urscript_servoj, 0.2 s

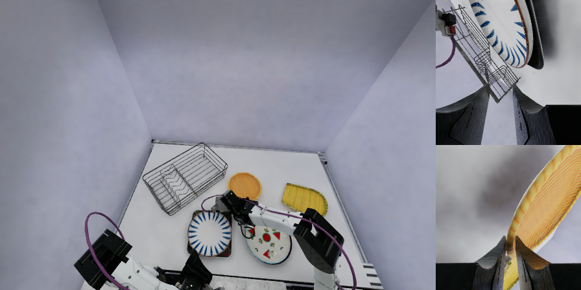R joints 52 115 72 -19 33 -47, 351 -41 59, 67 -2 -75, 75 2 67, 11. L joints -114 71 32 -61 -54 -1, 88 165 110, 78 -22 -59, -49 36 -79, 27. Camera -55 75 896, 68 4 -73, 7 -100 1
servoj([0.9074, 2.0101, 1.2544, -0.3271, 0.5779, -0.8194]) # right
rq_move(225) # right
servoj([-1.9925, 1.2365, 0.5512, -1.0687, -0.9388, -0.0146]) # left
rq_move(180) # left

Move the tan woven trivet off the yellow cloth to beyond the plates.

servoj([0.9050, 2.0658, 1.2554, -0.2590, 0.5689, -0.8304]) # right
rq_move(255) # right
rq_move(178) # left
